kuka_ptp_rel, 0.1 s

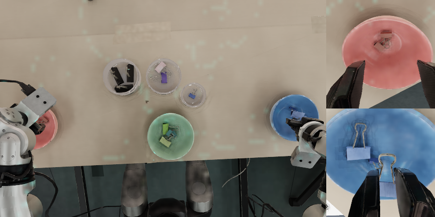R joints -86 -81 71 37 -85 -79 -2, 277 -354 80, 18 -13 -98, 21 97 -9, 13. L joints -95 71 -82 35 -2 45 -87, 303 331 107, -5 13 -99, -73 -68 -5, 49. Camera 338 -4 722, -2 1 -100, -3 -100 -1

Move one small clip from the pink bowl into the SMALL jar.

R: PTP_REL {A1 -0.57, A2 0.06, A3 -0.01, A4 0.16, A5 -0.43, A6 -0.38, A7 -0.35}
R: GRIP(0.0)
L: PTP_REL {A1 1.36, A2 -0.35, A3 0.19, A4 1.00, A5 -1.27, A6 -0.13, A7 1.43}
L: GRIP(49.9)
